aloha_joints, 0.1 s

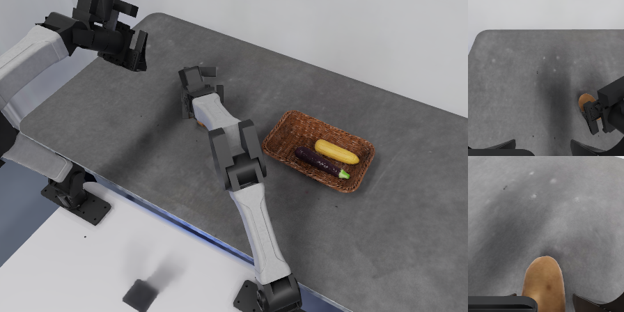R joints 51 144 122 -24 17 15, 423 146 34, 64 32 -70, 47 -88 2, 74. L joints 0 72 73 -44 -1 1, 332 307 242, 74 1 -67, 0 -100 -2, 74. Camera -221 -313 895, 52 28 -81, 48 -88 0
[-0.002, 1.255, 1.280, -0.763, -0.011, 0.015, 1.00, 0.882, 2.521, 2.133, -0.427, 0.293, 0.269, 1.00]

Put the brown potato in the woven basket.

[-0.002, 1.255, 1.280, -0.763, -0.011, 0.015, 1.00, 0.874, 2.548, 2.151, -0.378, 0.253, 0.237, 1.00]
